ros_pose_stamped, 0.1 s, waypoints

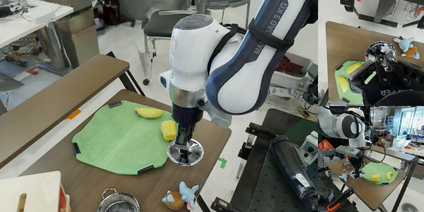R 492 17 82, -2 0 -100, -26 97 0, 17. Camera 300 456 620, 41 -65 -64, -85 -53 0
pose: {position: {x: 0.4920, y: 0.0175, z: 0.0817}, orientation: {x: 0.132, y: -0.991, z: 0.001, w: 0.011}}
gripper: {position: 0.0174}

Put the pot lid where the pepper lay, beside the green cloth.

pose: {position: {x: 0.4749, y: -0.0691, z: 0.0398}, orientation: {x: 0.151, y: -0.989, z: 0.000, w: 0.000}}
gripper: {position: 0.0003}
